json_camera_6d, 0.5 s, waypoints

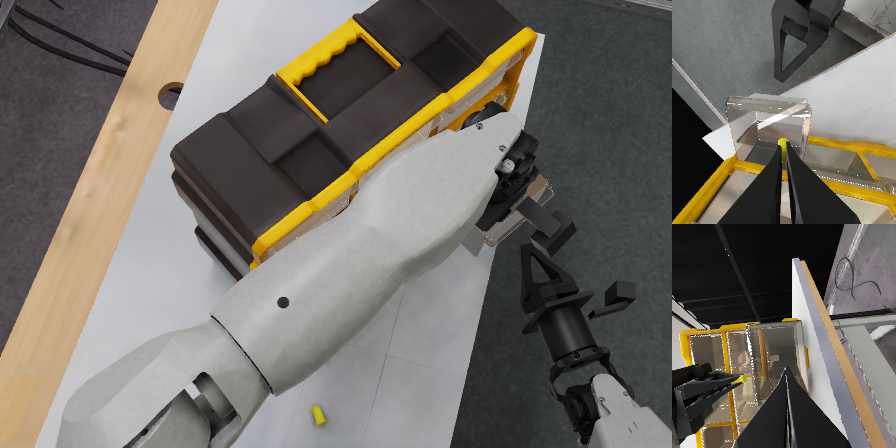R 252 37 1087, -30 -87 40, -7 44 90, 0. L 188 -30 1019, 15 22 96, -70 71 -6, 5. Camera 1077, 0 -38 -93
{"right": {"position": [0.252, 0.037, 1.087], "rotation": [0.952, -0.234, 0.194, -0.074, 0.440, 0.895], "gripper": 0.000}, "left": {"position": [0.188, -0.030, 1.019], "rotation": [0.700, 0.666, -0.259, -0.699, 0.713, -0.057], "gripper": 0.005}}

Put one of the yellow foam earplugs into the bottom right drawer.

{"right": {"position": [0.253, 0.037, 1.086], "rotation": [0.952, -0.236, 0.195, -0.077, 0.433, 0.898], "gripper": 0.000}, "left": {"position": [0.196, -0.043, 1.033], "rotation": [0.678, 0.699, -0.227, -0.727, 0.683, -0.070], "gripper": 0.004}}
